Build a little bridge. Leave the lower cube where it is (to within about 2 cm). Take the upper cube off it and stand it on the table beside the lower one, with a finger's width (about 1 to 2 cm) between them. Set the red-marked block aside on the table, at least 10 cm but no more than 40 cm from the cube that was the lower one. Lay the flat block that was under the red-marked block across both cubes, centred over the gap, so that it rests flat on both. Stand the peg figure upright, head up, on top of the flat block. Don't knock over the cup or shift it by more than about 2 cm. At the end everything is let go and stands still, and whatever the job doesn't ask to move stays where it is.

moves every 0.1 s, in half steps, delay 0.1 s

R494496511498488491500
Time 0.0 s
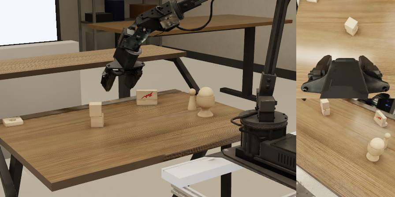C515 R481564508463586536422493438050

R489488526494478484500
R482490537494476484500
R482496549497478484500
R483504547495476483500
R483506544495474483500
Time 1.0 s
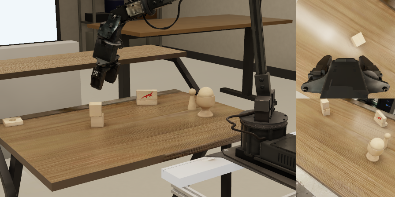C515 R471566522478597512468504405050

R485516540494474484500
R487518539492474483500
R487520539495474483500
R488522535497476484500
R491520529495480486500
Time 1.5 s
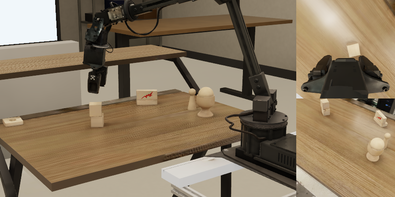C515 R467571528489599504492504400050

R493516525496484490500
R499508520499492496500
R505508514497494494500
R505506514499490493500
R503508516499490493500
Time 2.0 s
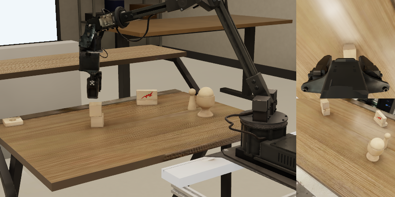C515 R465574530496600501504502400050

R503512516499490493500
R503512516500490492500
R505506514500494494500
R505502512
R507498510
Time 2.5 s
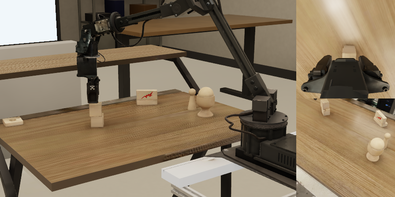C515 R465577531500600499510500401050

R506496513
R507496510
R505496512
R505496509
R503496506
hold
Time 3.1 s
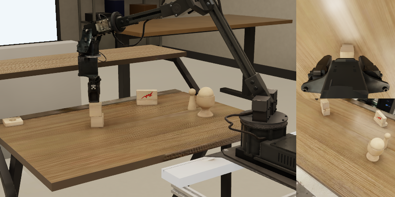C515 R465577532500600500510500400050

hold
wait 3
R501518501
R500538500500498500500
R501548501
R506548500
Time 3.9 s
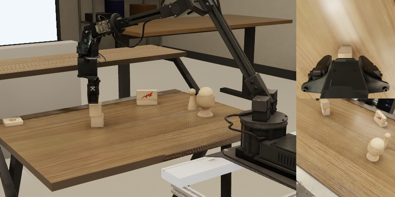C515 R465580533499600501511501401050

R506538500500500497490
R504528499500500500490
R501518499500500500460
R503512497499500499460
R503508497500500500471
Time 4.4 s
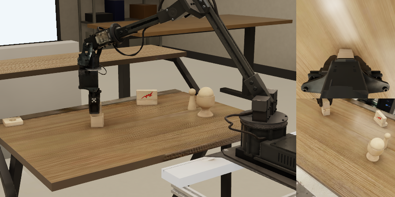C515 R465585533499600501511501401029

R501506499500500500471
R501506499499500499471
R500490497
R499474499501500501490
R497466500
R499468499
R499478499
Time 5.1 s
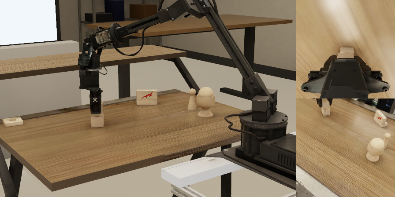C515 R466584532502600500511499401029

R496484501
R497490500
R497490500
R497492500
R499492501
R497492500
R497494500
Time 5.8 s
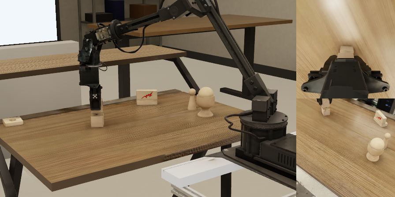C515 R466582533501600500511500401029

hold
hold
hold
R516490499499502499490
R531478499497504497490
R547500504499506501490
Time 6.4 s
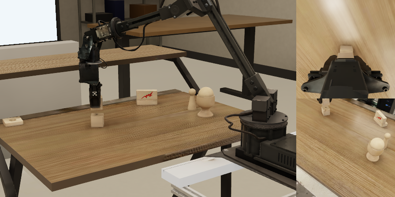C515 R468579532500600501510501401029

R558528507500508503490
R551536508500508500490
R530536503
R516538499497502500490
R511538498
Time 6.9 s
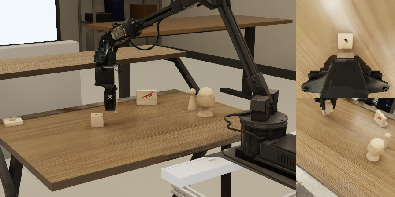C515 R476585534499600502506502400029

R510536499496502498490
R509532498
R509530498
R509528498497502497490
R509524498
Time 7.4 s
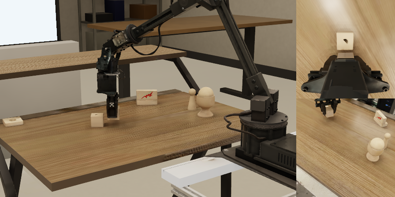C515 R476589534499600502506502400029

R509526498
R507524499497504500490
R506518497
R506514497
R507510499
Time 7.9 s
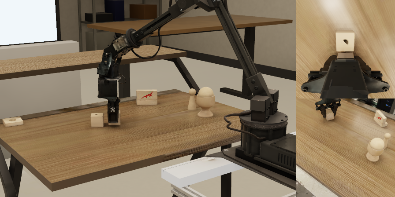C515 R477591534499600502506502400029

R504510499
R506510497
R506510497
R503508497
hold
hold
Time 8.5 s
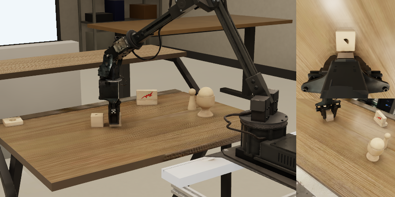C515 R477592534499600501505501400029

hold
hold
R500502500500500500514
R501502499500500500514
R500500500500500500513
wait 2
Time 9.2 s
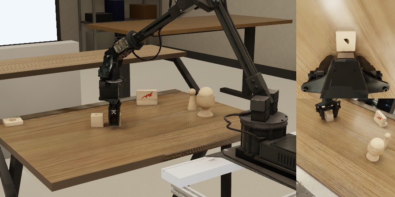C515 R477593534499600501505501400042

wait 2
R497460503501498501500
R491422505503498506500
R504428529502500509495
R511438554503502516495
R525456564501504513500
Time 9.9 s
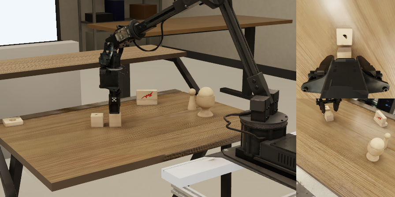C515 R479583539495600500505500400038

R530474570501506510500
R529482574501504510500
R530490572498504510500
R531492574499504511500
R533494573501504510500
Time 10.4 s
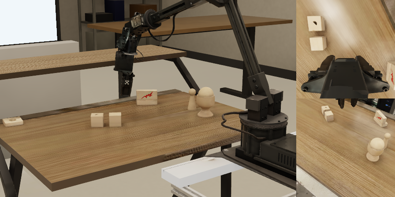C515 R485578554486599500503500400038

R534492574500506508500
R522494548500504506500
R520498549500502506500
R522498558501500510500
R526498565501502510500
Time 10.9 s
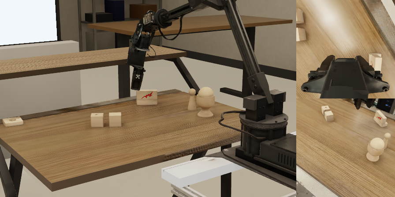C515 R491577569478598500502501400038

R526498550500504506500
R518504538500502506500
R514504533500500506500
R514506530500502506500
R514504528
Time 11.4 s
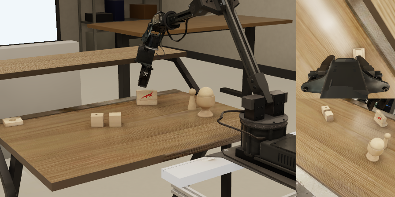C515 R495578577474597500499500400038

R510504523
R506502519500500503500
R505502514
R509500516500500503500
R506500516
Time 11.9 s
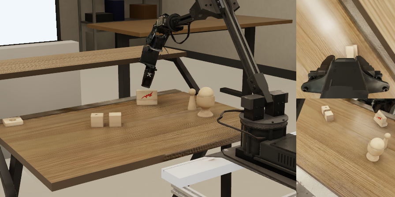C515 R497580581472596500498500400038

R505500514
R504500510
R501498504
hold
hold
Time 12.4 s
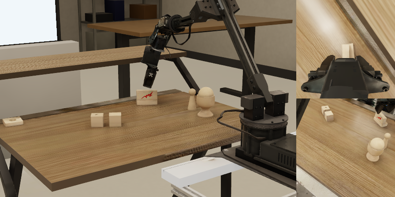C515 R498580583472596500498500400038

hold
hold
hold
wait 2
R500520500
R500540497500500503500
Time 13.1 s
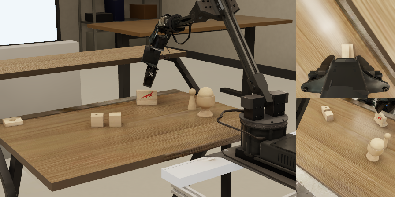C515 R498580583471596500499500400038

R502550496
R503550495
R504538499499502499489
R503528497499502499489
R502518496500502500466
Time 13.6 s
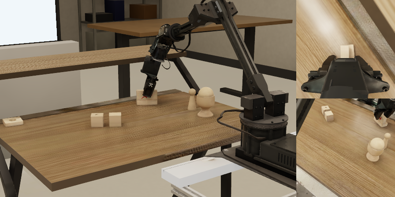C515 R497588584470595501499500400022

R500510497500500500472
R500506497499500499485
R503506497499502499486
R501506499499500499486
R500484500503498500490
R496464504504498502490
R503458492
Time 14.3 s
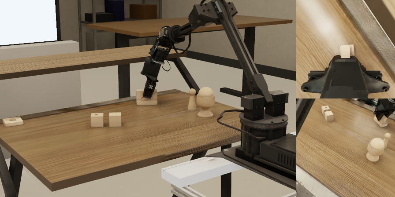C515 R497589583470595500499500400015

R513468475497500500490
R509474484
R506490492
R503498497
hold
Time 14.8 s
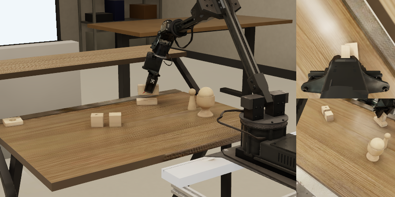C515 R498584581470595500499500400015

R501496499
R501496499
R501496499
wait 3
R514482501
R532464503
R555478510
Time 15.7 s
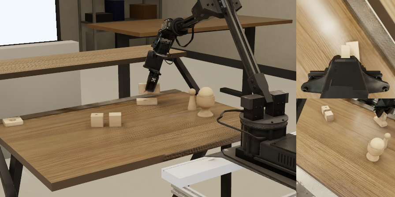C515 R501581581470595499500499400015

R570502515504500502490
R573518515
R548532511
R524536508
R511538503
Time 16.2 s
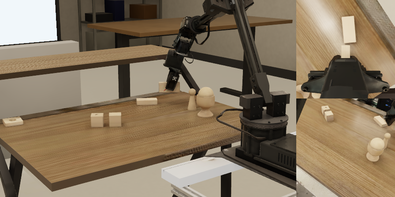C515 R514584583469595501500501400015

R506532500499500499490
R506528500
R504526502
R504522502
R505522503
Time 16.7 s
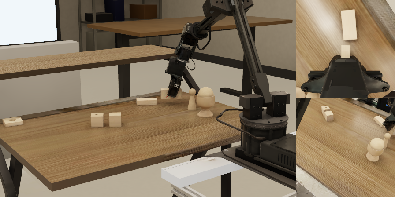C515 R515589583470595500500500400015

R505520503
R504518502
R504516502
R501510501
R499506501
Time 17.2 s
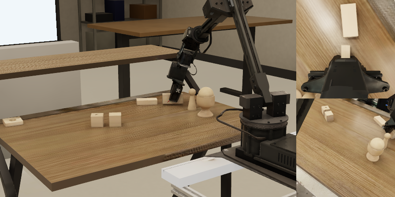C515 R516592583470595500500500400015

R500506503499500501514
R500504503500500500514
R501504501500500500512
hold
hold
